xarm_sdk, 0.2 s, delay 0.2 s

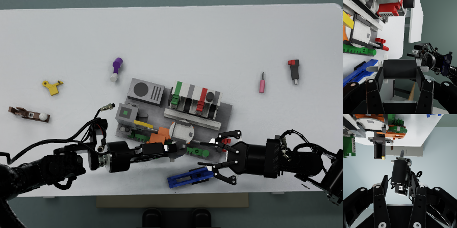R 305 -56 169, 15 96 -25, -99 14 -5, 48. L 315 30 169, 14 -93 -34, 6 -33 94, 59. Camera 186 27 1243, 21 0 -98, -1 -100 0
right.set_servo_cartesian([305.5, -56.1, 168.8, -169.2, 75.4, -87.6])
right.set_gripper_position(462)
left.set_servo_cartesian([315.0, 30.3, 169.4, 109.8, 0.4, 8.6])
left.set_gripper_position(568)

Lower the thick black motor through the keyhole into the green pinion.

right.set_servo_cartesian([307.6, -56.2, 169.8, -168.1, 75.4, -86.7])
right.set_gripper_position(467)
left.set_servo_cartesian([312.8, 9.3, 164.1, 104.9, -6.9, 6.7])
left.set_gripper_position(180)
